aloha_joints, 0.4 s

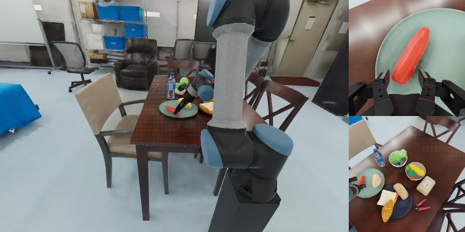R joints -179 -66 125 -158 -61 -60, 508 264 36, 14 49 -86, 90 -42 -9, 50. Camera -387 317 502, 87 -3 -49, -1 -100 5
[-3.125, -1.156, 2.175, -2.763, -1.057, -1.047, 0.59]

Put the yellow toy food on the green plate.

[-3.227, -1.283, 2.105, -2.508, -1.056, -1.199, 0.59]
